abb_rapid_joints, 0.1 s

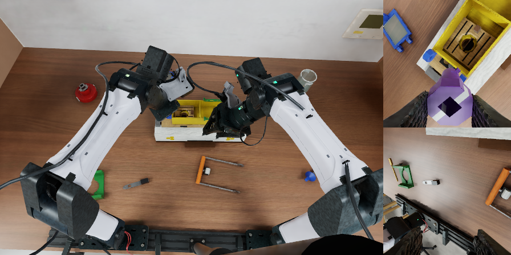R joints 23 94 86 -71 -36 22, 269 -31 224, -7 60 -80, 5 -80 -60, 43. L joints -22 92 86 -58 0 33, 358 104 217, 41 -17 -90, -77 -60 -24, 34. Camera -32 33 836, 45 0 -89, 3 -100 2
T_ROB_R: MoveAbsJ [22.7,93.5,86.0,-70.6,-35.7,22.2], vmax, fine, tool0;
T_ROB_R: g_MoveTo 43.1;
T_ROB_L: MoveAbsJ [-22.2,91.9,85.7,-57.8,-0.2,33.4], vmax, fine, tool0;
T_ROB_L: g_MoveTo 33.7;

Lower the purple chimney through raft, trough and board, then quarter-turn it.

T_ROB_R: MoveAbsJ [25.3,85.1,77.2,-64.5,-24.0,17.1], vmax, fine, tool0;
T_ROB_R: g_MoveTo 44.1;
T_ROB_L: MoveAbsJ [-22.9,105.2,102.9,-68.4,2.0,26.9], vmax, fine, tool0;
T_ROB_L: g_MoveTo 0.0;
